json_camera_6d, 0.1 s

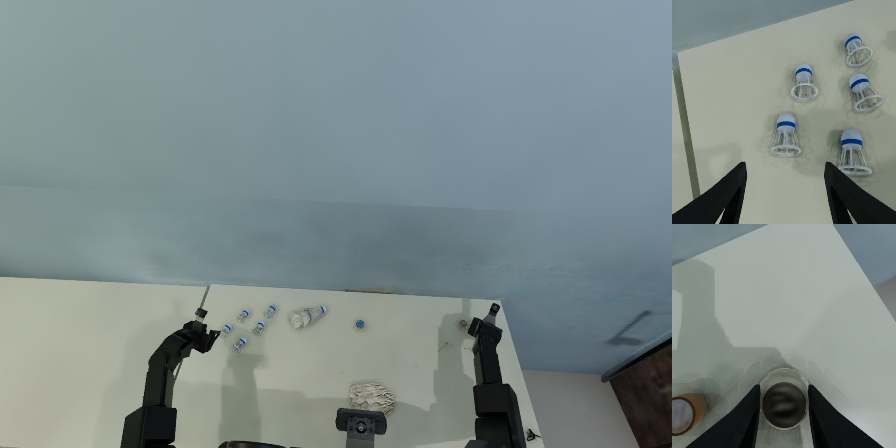R 553 401 1318, 28 21 94, 86 37 -34, 34. L -437 373 1220, 29 0 96, 91 32 -27, 55. Camera 1257, 1 -68 -73
{"right": {"position": [0.553, 0.401, 1.318], "rotation": [0.422, -0.903, 0.078, 0.863, 0.373, -0.340], "gripper": 0.034}, "left": {"position": [-0.437, 0.373, 1.220], "rotation": [0.303, -0.948, -0.091, 0.909, 0.317, -0.272], "gripper": 0.055}}

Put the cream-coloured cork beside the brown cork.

{"right": {"position": [0.553, 0.395, 1.317], "rotation": [0.420, -0.905, 0.072, 0.864, 0.374, -0.337], "gripper": 0.032}, "left": {"position": [-0.437, 0.373, 1.220], "rotation": [0.304, -0.948, -0.091, 0.908, 0.318, -0.272], "gripper": 0.056}}
